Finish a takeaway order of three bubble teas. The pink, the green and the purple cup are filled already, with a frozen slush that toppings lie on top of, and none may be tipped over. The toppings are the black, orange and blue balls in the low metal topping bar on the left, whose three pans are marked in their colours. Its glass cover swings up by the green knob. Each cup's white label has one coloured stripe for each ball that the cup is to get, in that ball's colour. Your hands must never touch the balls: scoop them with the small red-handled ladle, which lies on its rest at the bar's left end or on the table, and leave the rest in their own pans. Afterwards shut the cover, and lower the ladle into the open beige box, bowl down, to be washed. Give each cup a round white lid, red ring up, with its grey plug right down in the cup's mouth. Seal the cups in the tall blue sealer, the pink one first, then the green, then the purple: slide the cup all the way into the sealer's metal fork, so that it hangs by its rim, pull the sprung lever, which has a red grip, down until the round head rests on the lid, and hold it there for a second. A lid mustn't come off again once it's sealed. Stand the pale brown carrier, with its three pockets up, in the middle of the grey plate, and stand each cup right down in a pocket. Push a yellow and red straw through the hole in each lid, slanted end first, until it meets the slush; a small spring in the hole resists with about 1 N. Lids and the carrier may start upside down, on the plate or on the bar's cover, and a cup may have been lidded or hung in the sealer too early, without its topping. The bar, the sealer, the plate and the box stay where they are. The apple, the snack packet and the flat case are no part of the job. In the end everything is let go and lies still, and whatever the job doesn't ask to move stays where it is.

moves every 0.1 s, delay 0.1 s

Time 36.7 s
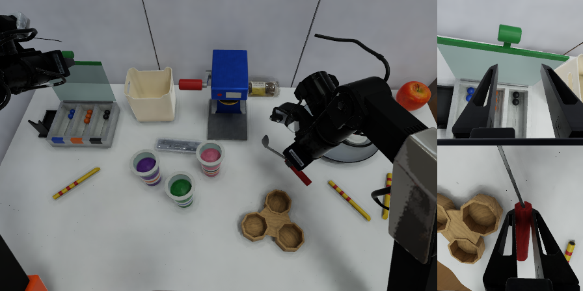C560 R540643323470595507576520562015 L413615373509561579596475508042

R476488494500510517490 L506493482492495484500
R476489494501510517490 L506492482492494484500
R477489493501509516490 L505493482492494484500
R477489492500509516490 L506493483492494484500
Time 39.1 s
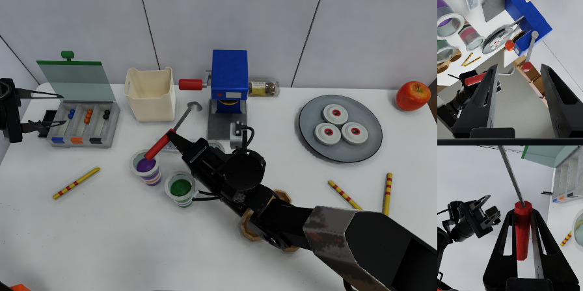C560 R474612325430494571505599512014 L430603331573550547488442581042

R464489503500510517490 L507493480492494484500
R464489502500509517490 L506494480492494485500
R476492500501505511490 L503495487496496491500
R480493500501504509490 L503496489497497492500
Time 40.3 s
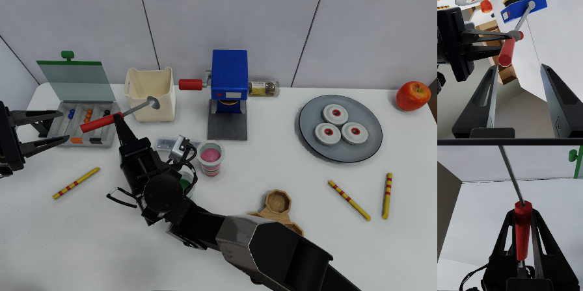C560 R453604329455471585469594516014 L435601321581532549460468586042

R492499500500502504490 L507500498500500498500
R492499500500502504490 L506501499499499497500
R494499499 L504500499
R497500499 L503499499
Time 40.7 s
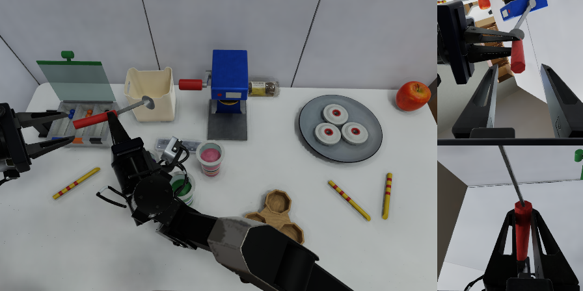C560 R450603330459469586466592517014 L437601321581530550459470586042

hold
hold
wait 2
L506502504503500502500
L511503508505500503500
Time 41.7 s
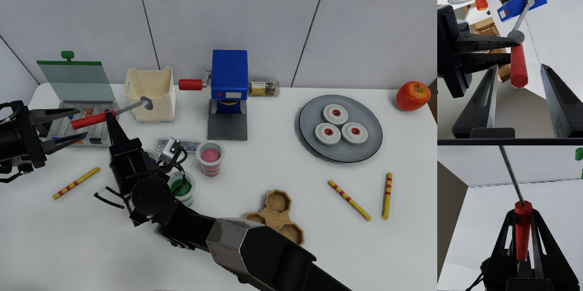C560 R450603330459469586465592517014 L442602324581529552459463584042

L507502503
L504502502
L504502502
L505502504
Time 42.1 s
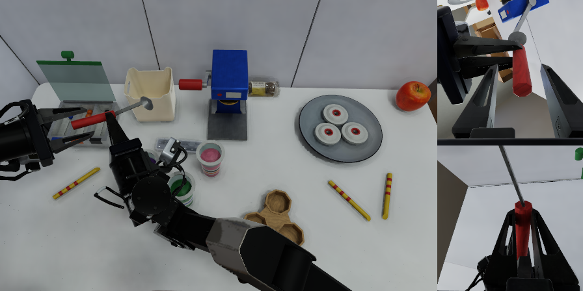C560 R450603330459469586465592517014 L444603325581528552460463584042

L505502503
L503502502
L500502501
L500501501500500500460
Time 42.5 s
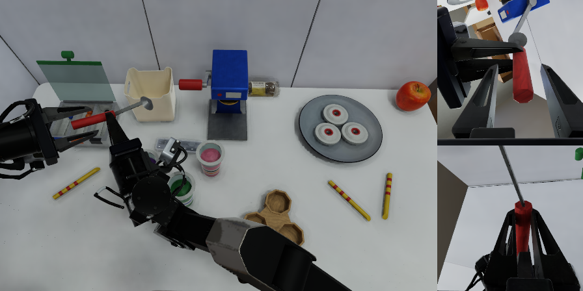C560 R450603330459469586465592517014 L446603325581528551460463584042

L500501500500499500460
L500501500500499500474
L500501500500500500486
L500500500500500500486
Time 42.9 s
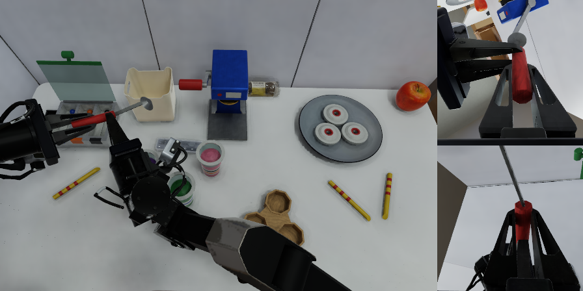C560 R450604330459469586466592517014 L445603325581528552459463583015

L500500500500500500486
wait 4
R500500500500500500520
R500500500500500500520
R500500500500500500514
hold
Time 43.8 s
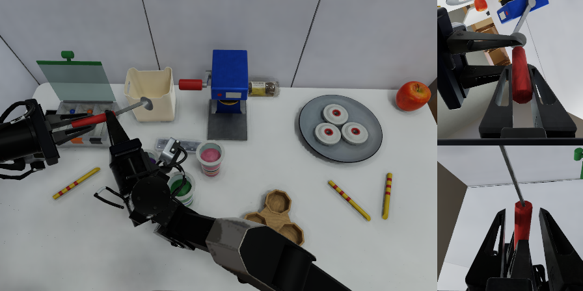C560 R450604330459469586466592517032 L445603325581528552459463583015

hold
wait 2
R504502492
R507505486
R507507484
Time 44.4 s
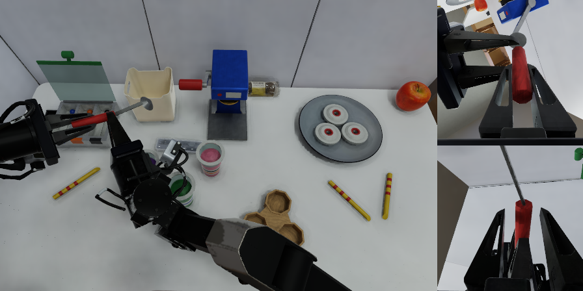C560 R451604328459469586465592517032 L445603325581528552459463583015

R505504489
R504503492
R504503493
R504503492
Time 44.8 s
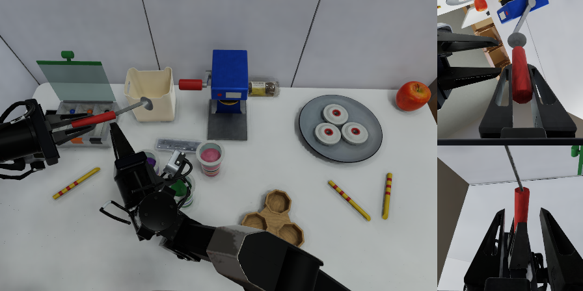C560 R453606323459469586465592517032 L445603325581528552459463583015

R504503493
R504503493
R504503493
R503503494
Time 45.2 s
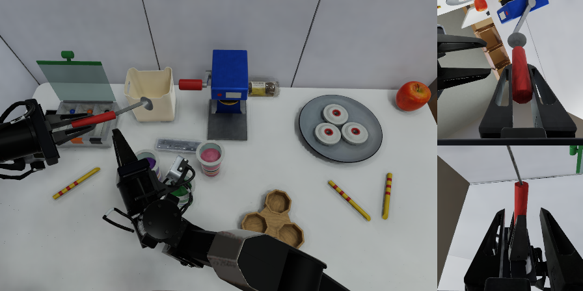C560 R454607321459469586465592517032 L445603325581528552459463583015

R502502496
R501501498
hold
hold
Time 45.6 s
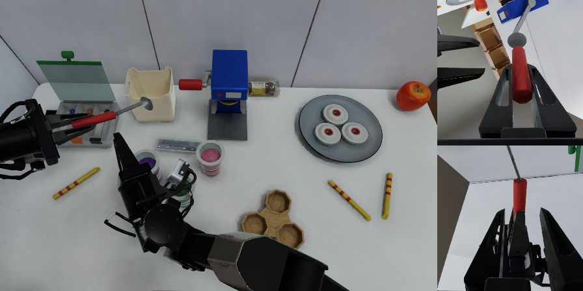C560 R454607320459469586465592517032 L445603325581528552459463583015

hold
R514499504501499496540 L495503503502503506490
R527498508503498493540 L490505505505507512490
R537495512504498492540 L487506509505508514490
R540496514504499491523 L486509511504507514490
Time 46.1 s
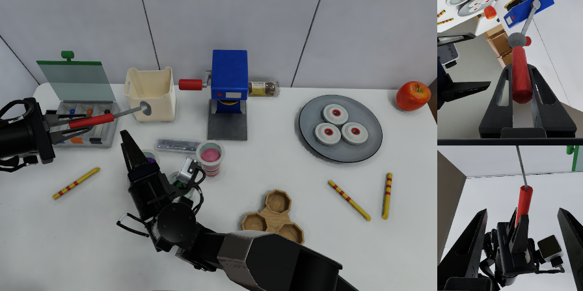C560 R462606321453469583471594519078 L443604325580536547474450582015

R539498512503498491511 L487510511504507514490
R538499511503498491500 L487511511504508515490
R539498511504499491500 L487510510504508515490
R539498511504498491500 L487510511504508514490
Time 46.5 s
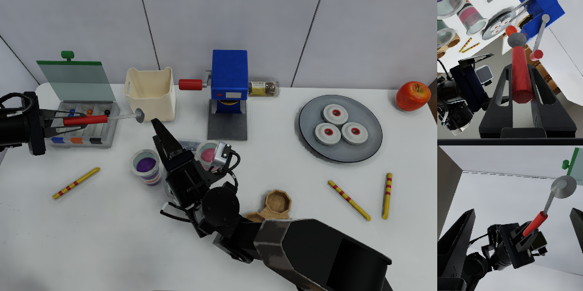C560 R475605324446471579483596523089 L439607328576550542496438579015

R539498511503498491500 L487510510505508514490
R540498511503499491500 L487510510505508515490
R539497510504498491500 L488510509505508515490
R539498511504498491500 L490509509506508515490
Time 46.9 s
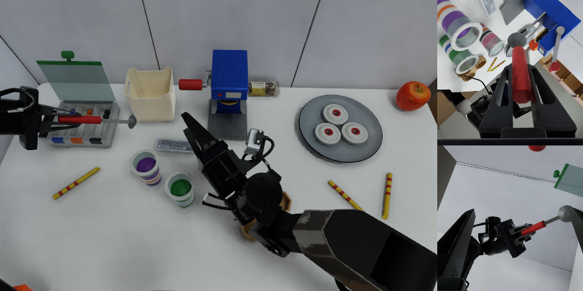C560 R489604326438474575494596528089 L434610331568562539520433571015

R540498512503499491500 L490509509506508515490
R540498511503499491500 L490508508506508515490
R539499510504498491500 L490508508506509515490
R539501511504498490500 L490508508506509515490
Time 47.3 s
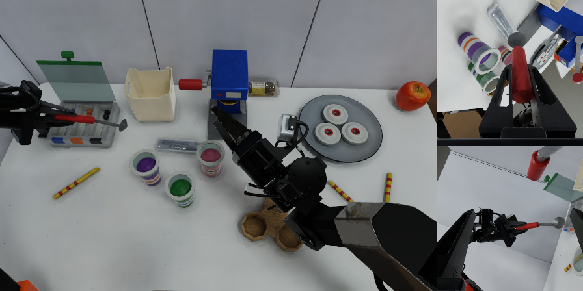C560 R503602329432478570505594534089 L429613334557572538544433560015

R539504511504499489500 L490509508506509515490
R540505511504499490500 L490509508506509515490
R539510510504498489500 L490508508506508515490
R538514511504498488500 L490507508506508515490
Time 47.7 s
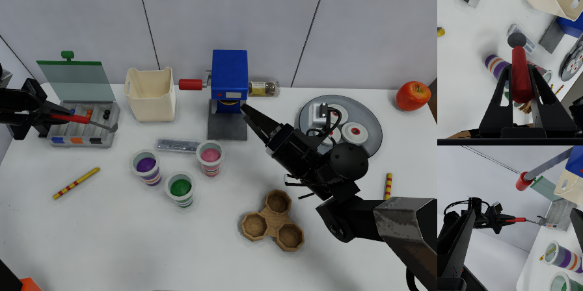C560 R517604332426484565518589542089 L424617337545580539565441547015

R537516511504498488500 L490507507507509515490
R537516510505498488500 L490507508507509515490
R536517510504497488500 L490507506507509515490
R536517510504497488500 L490505506507509515490
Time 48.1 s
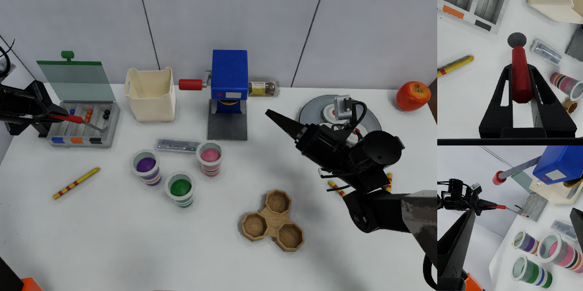C560 R530611334420494559530581550089 L420620340532585542583453532015

R536516511504498488500 L490505505507509515490
R536515511505498488500 L491504506508509515490
R536515511505498488500 L491505506507509515490
R536516511504498488500 L491504505507509515490
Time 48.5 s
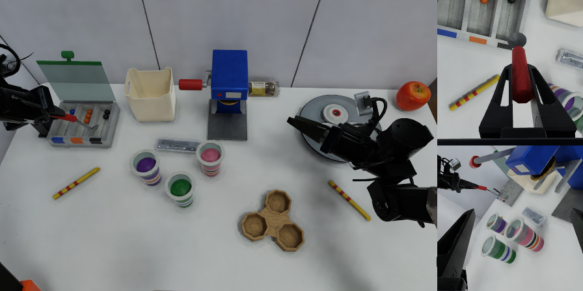C560 R543617337416504555542569559089 L415623343518586547594471516015

R536517511504497488500 L490504505508508515490
R536516511504497489500 L490504505508508515490
R536516511504498489500 L491507506506509515490
R536516510504498488500 L490511507504509515490
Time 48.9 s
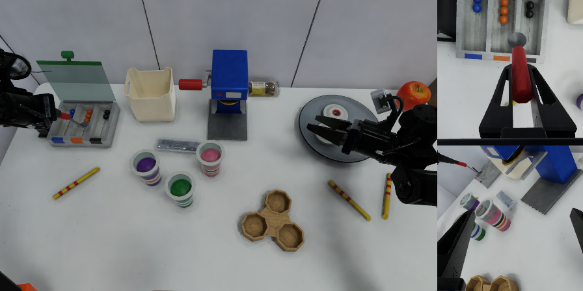C560 R555624339415516551550555567089 L410626346506584555600492501015

R536515510503497489500 L494519508496506510490
R536514511503497489500 L498525509489502504490
R536515511503498489500 L501519509491501501490
R535514510503498489500 L501513506495501500490
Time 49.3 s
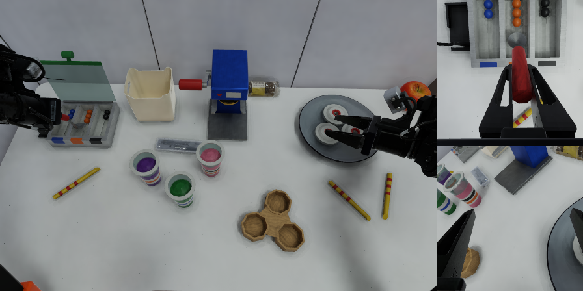C560 R567630342416527547554541573089 L409631348501587550600501496015

R536515510503497489500 L500506502
R536515510503497489500
R536516510503498489500
R536516510504498489500
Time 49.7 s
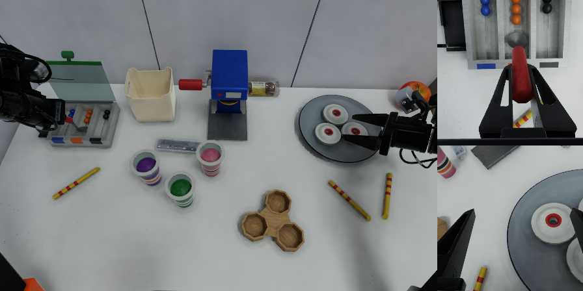C560 R581636345419539544556524580089 L409633349501588547600501496015

R536516510504498489500
R535515509504498489500
R523510506502499494500
R519508505501499495500
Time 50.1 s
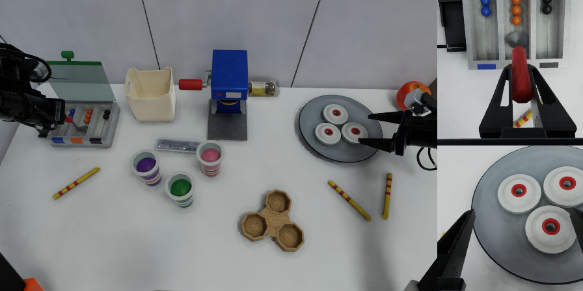C560 R593642348424548544555512583089 L409633349501588547600501496015

R519509505502498493500
R520509505502499494500
R517507504502500496500
R511504502
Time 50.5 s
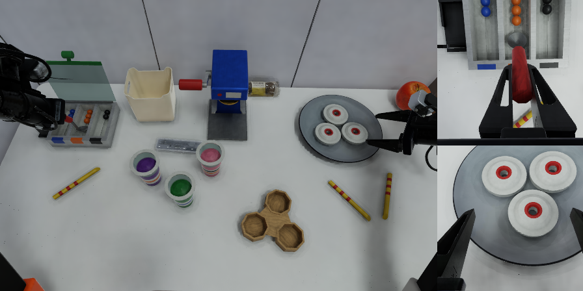C560 R598645349427553543553504585089 L409633349501588547600501496015

R506506503501500498500
R504508503
R503509504500500498500
R503509504500500498500
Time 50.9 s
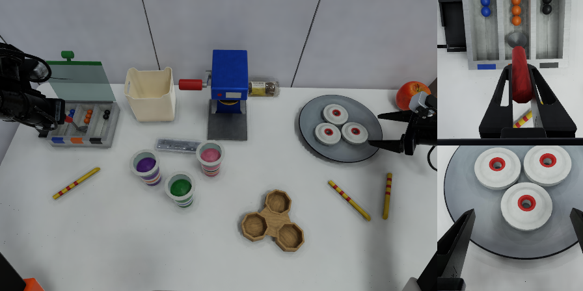C560 R600647350428555543553502585089 L409633349501588547600501496015

R502508503501500498500
R502509503501499498500
R501506501
R500504501
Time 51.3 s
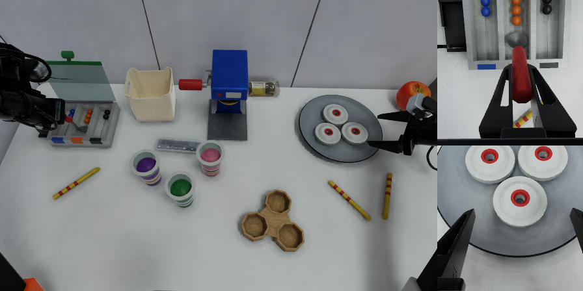C560 R601649351430556544552499585089 L409633349501588547600501496015

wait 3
L500503500
L500505499
L499507499
L499506499
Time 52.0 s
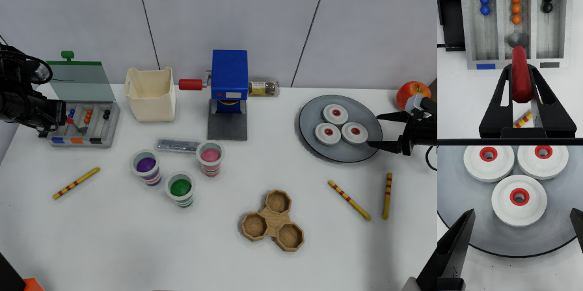C560 R601649351430556544552499585089 L409634349501588547600501496015

L499506498
L499508498
L499509498
L499511497
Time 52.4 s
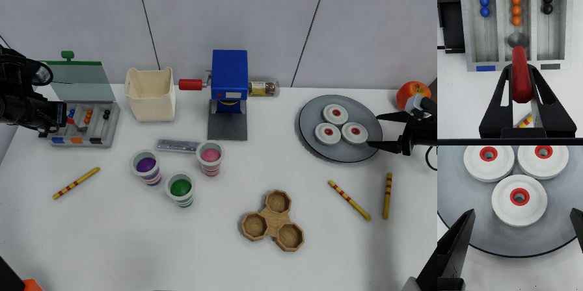C560 R601649351429556544552499585089 L409635349501587549600501495015

L499510497
L500500500500500500490
hold
hold
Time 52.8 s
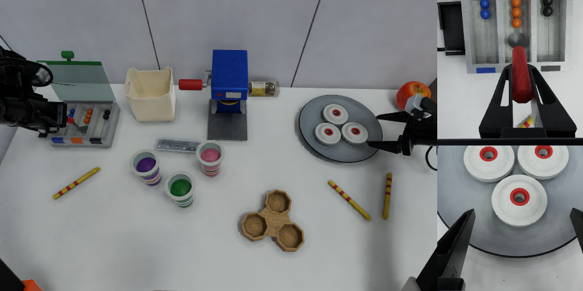C560 R601649351429556544552499585089 L409635349501587550600501495015

hold
hold
L501502504498499500490
L502502509497498499490
L501503511
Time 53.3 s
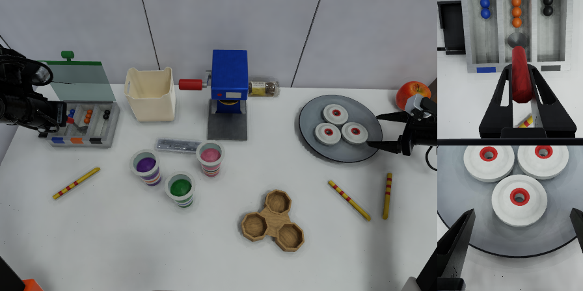C560 R601649351429556544552499585089 L409635350501588548600501496015

L501504512
L501504510
L501504510
L499505500506500500490
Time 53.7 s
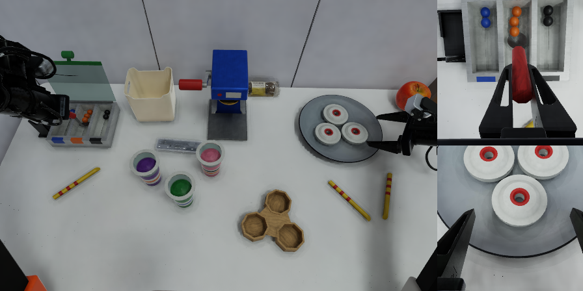C560 R601649351429556544552499585089 L409635354501588548600501497015

L498507491513500500490
L499507479515500500490
L499505475516500500490
L500505475517499500490
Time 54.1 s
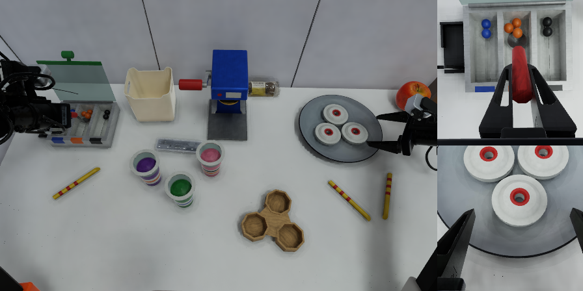C560 R601649351429556544552499585089 L409638352502575566600501496015

L500505475518499500490
L500501477518499500490
L500497479518499499490
L500477485513500499490
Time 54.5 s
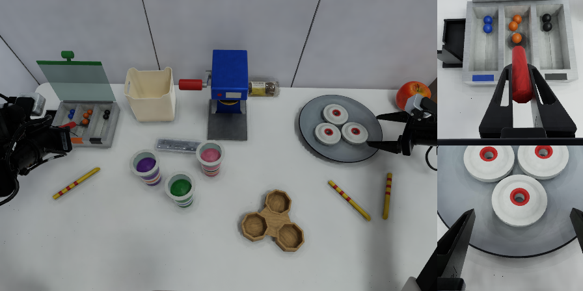C560 R601649351429556544552499585089 L409640344501557582600502497015

L500460490508500500490
L499462498507500501490
L500477500505500501490
L500493499
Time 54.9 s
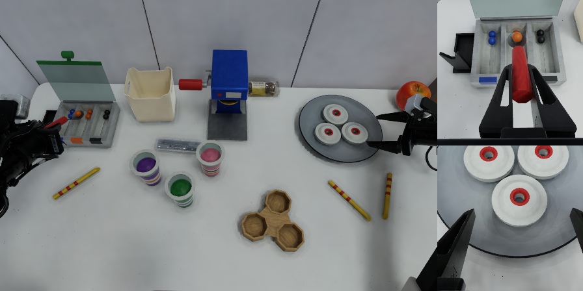C560 R601649351429556544552499585089 L409630342502551586600502497015

L500498499
L500498500
L500498500
hold
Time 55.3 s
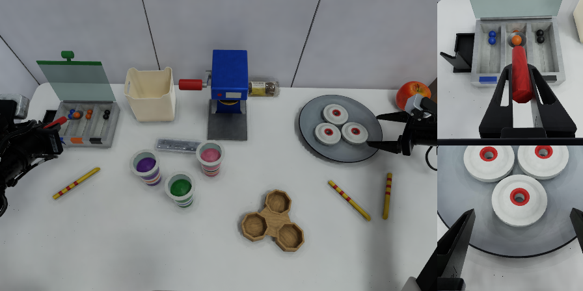C560 R601649351429556544552499585089 L409630342502552585600502497015

hold
hold
hold
hold
hold
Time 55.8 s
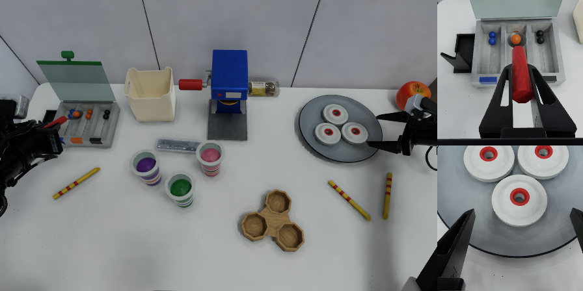C560 R601649351429556544552499585089 L409630342502552586600502497015

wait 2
R494509504 L509494493500505500490
R487518507 L518489486500510500490
R482522507 L522483481501512500490
R483521506 L523480480502513500490
R489516505 L524479479502513500490
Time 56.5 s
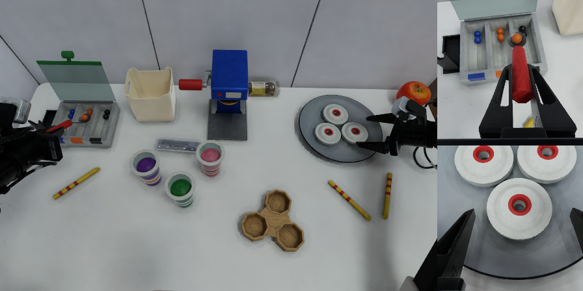C560 R596656355430556544552499585089 L416626336515552584598501482015

R492512503 L523479479501513500490
R496507501 L524481479501514500490
R498503499 L525483479501514500490
R500501499500500500460 L526488478501515500490
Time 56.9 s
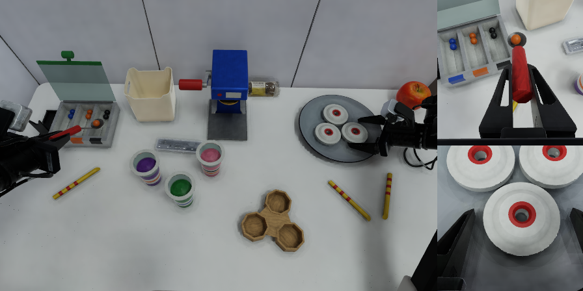C560 R594659356429556544552499585089 L425620327531552580593501463015

R500501499500500500460 L526490477501516500490
R500500499500501500460 L525495476501515500490
R500500499500501500460 L526497477501515500490
R500500499500500500460 L527500476500515500490
